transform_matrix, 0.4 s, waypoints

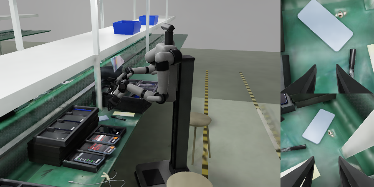R 434 -241 162, 61 44 -65, 61 -79 4, 39. L 460 -55 112, 43 -29 -86, -57 -82 -1, 31. Base. Camera 621 1730 883, -20 -92 -34, -98 22 0
right matrix: 0.496 0.615 0.613 0.434 0.429 -0.788 0.443 -0.241 0.755 0.043 -0.655 0.162; gripper: 0.039
left matrix: 0.699 -0.572 0.429 0.460 -0.493 -0.820 -0.290 -0.055 0.518 -0.009 -0.855 0.112; gripper: 0.031
base: 0.000 0.000 0.000

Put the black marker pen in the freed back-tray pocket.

right matrix: 0.497 0.615 0.613 0.434 0.429 -0.788 0.442 -0.241 0.754 0.043 -0.655 0.162; gripper: 0.040
left matrix: 0.686 -0.611 0.395 0.375 -0.537 -0.792 -0.291 -0.065 0.491 -0.013 -0.871 0.052; gripper: 0.038
